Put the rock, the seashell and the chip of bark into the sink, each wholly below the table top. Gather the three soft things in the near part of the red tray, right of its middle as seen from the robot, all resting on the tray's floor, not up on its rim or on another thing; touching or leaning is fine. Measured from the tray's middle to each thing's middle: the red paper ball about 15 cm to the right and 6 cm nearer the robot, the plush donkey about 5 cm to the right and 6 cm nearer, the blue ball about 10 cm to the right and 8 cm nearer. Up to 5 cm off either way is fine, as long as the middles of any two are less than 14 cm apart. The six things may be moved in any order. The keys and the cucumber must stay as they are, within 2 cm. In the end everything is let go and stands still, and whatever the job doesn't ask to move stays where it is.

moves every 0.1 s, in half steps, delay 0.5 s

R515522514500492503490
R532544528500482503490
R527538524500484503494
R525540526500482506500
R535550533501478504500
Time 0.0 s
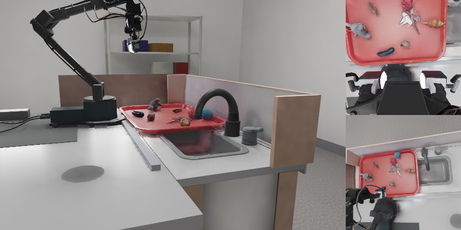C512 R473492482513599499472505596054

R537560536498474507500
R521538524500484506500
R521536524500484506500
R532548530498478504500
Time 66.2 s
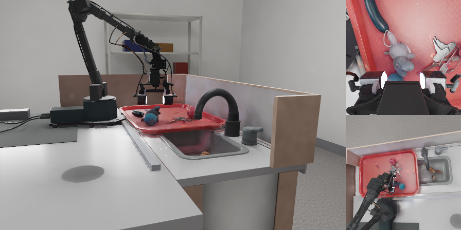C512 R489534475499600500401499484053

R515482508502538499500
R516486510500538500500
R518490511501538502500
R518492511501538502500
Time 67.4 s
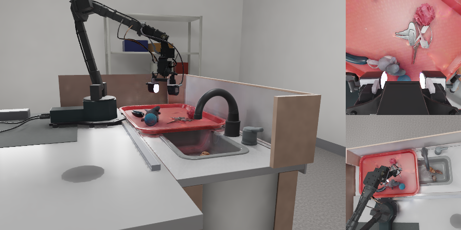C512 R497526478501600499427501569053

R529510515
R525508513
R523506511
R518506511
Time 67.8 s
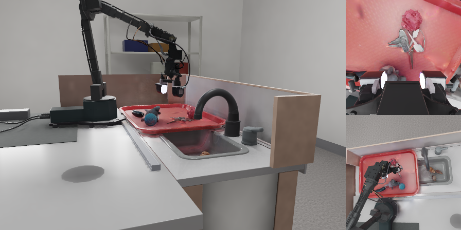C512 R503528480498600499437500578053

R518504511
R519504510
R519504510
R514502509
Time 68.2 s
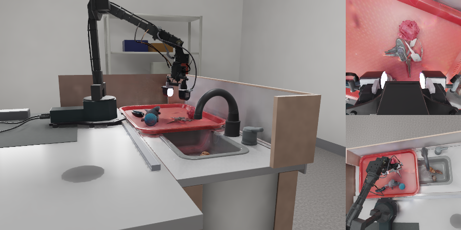C512 R507530482498600499437500577053

R509500508
R505498506
R505498506
R505498506
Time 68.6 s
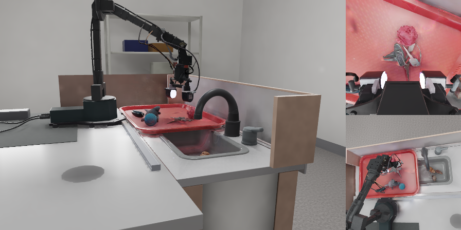C512 R510532482498600499437500577053

R505498506
R505498506
R505498506
R505498506
R505498506
R507498505
R508498506
R505498506
R505496506
R505498506
R524504519
R543510531
R550522539
R553528539
R538542528
R518554514
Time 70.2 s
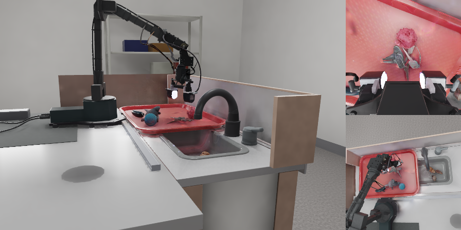C512 R511532483498600499437500578053

R507546508
R501538507
R497530505
R497526505
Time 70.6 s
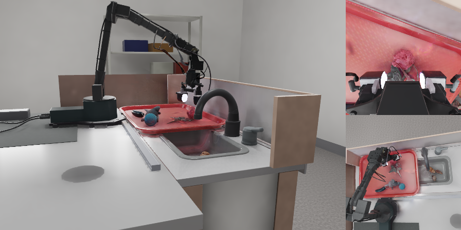C512 R521538489499600499436501577053

R497514505501500502494
R497506505501502502494
R498502504503502500488
R500502506503500500488
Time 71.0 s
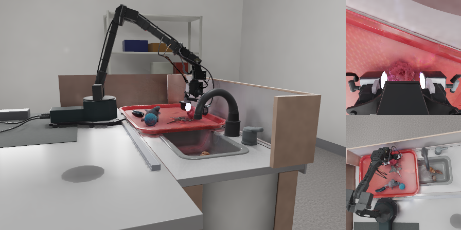C512 R523545490500600499437501577053

R500502506500500500488
R498502504501500502488
R498502504501500502488
R498502504501500502494
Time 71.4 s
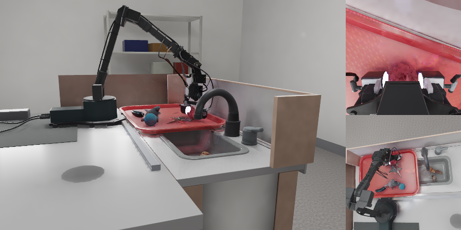C512 R522547490500600499437501578046

R500502503500500500494
R500468500501502502494
R502432499501500502504
R487420479
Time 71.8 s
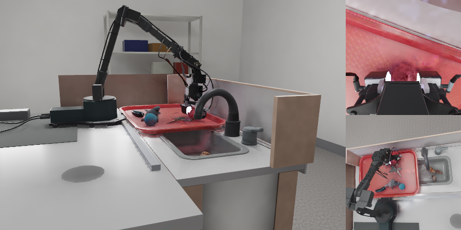C512 R522547490500600500437500578040

R477420464
R483454472
R492486491
R496498501
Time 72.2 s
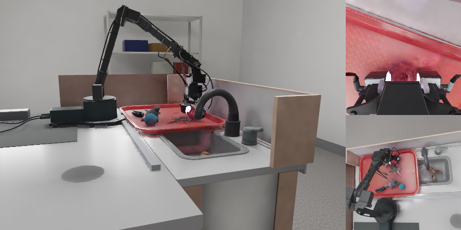C512 R521543490497600499437499578040

R495498504
R494500502
R495502504
R497500503
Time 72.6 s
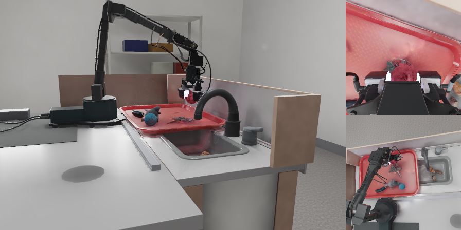C512 R520532485502600500439501579040

R496500501
R495500504
R496500501
R497500503
hold
hold
hold
hold
R497498503
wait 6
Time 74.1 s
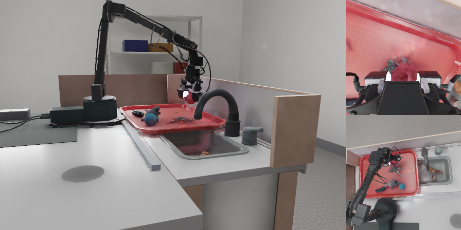C512 R519532485501600500438500579040

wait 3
R483502478500484500500
R466502455499470498500
R459502441499470498500
R460500436500468497500
R460500436500468497500
R459500435499468498500
R459500435499468498500
R460500436497468497500
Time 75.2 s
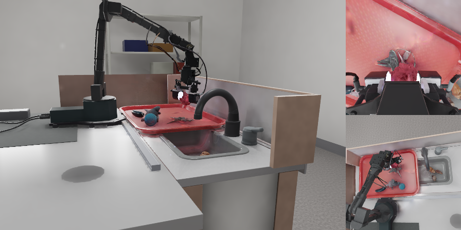C512 R513533479498600501423498564040

R460504436497468497500
R459508435497468497500
R467522447496470498500
R475536463497474500500
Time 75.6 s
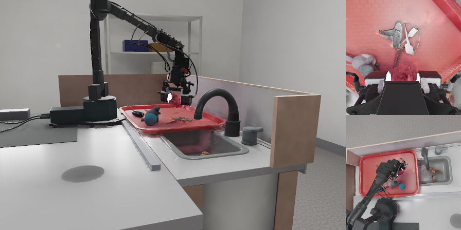C512 R505533469498600502410497543040

R480534475498480501500
R488532484498494501500
R493532492
R496528495
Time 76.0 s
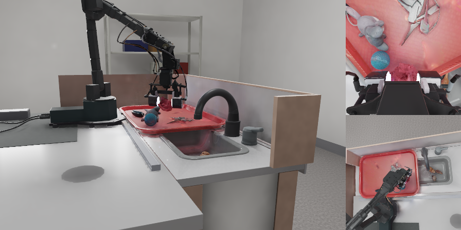C512 R498534457499600502402499518040

R496524495
R498522494
R495522494
R495520494498500501500
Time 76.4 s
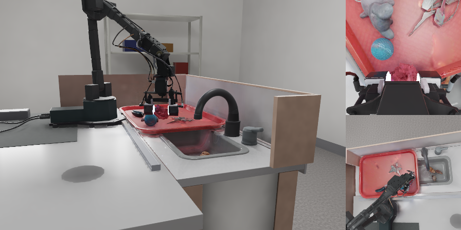C512 R495540454500600501400500506040

R496520495
R496516495
R496510495498500501515
R498506494498500501515
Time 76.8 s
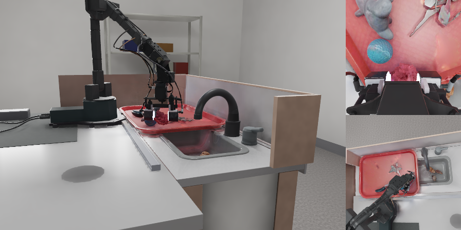C512 R495544454500600502400500506040

R499504496499500498509
R499504496
R496504495
R499502496
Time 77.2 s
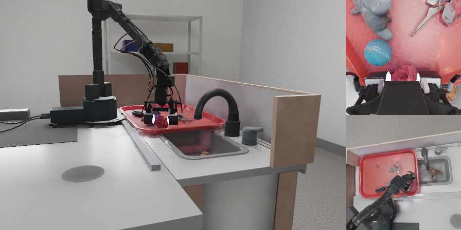C512 R495546454500600502400500506042

R500502494
R498500494
R499502496
R499502496
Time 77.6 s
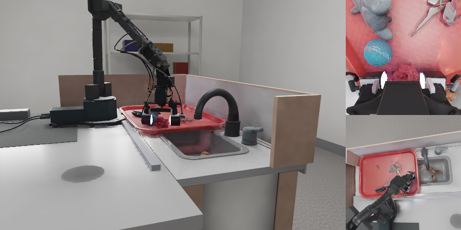C512 R495547454500600501400500505053

R498502494
R500502494
R499502496
R498500494
R500502494
R499502496
R499502496
R499502496
R500502494
R500462494
R502424493
R493408495
R485408498496502495500
R453420510
R434428516
R421434522
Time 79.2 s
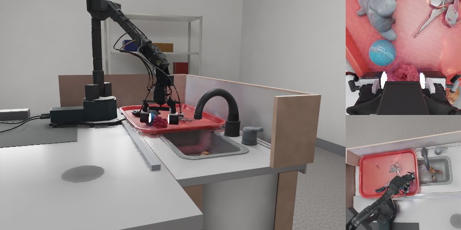C512 R494543454498600502400497505053

R418440524
R435442520
R451444514
R474466504
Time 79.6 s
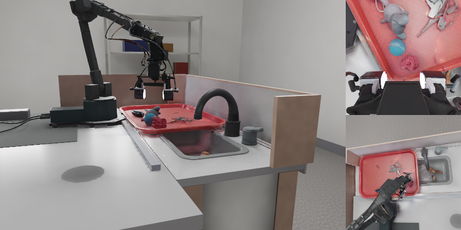C512 R488525456499600501400499505053

R495488497
R499498496
R500496494
R499498496
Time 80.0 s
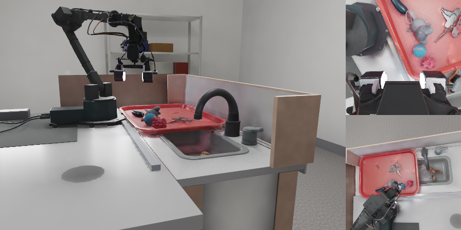C512 R473514461498600502400498505053

R499498496
R499498496
R502496496
R499498496
R499498496
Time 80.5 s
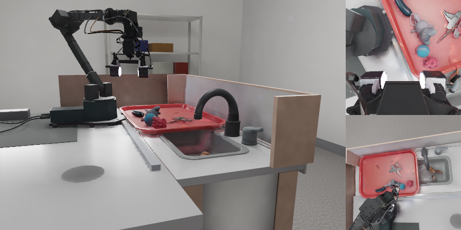C512 R471511462499600501400499505053

R499498496
R500496494
R499498496
R500498497
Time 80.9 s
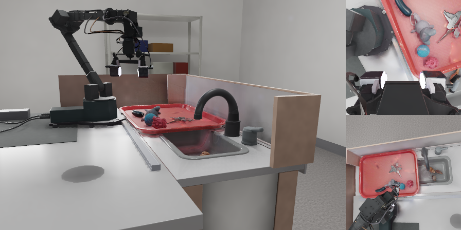C512 R471511462499600501400499505053

R499498496
R499498496
R500498497
R499498496
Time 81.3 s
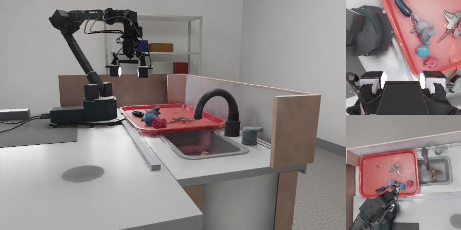C512 R471511462499600501400499505053

R500496494
R500498494
R499498496
R500498497
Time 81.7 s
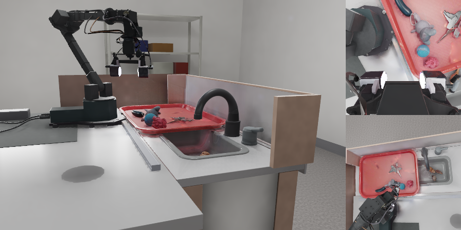C512 R471511462499600501400499505053

R500498497
done
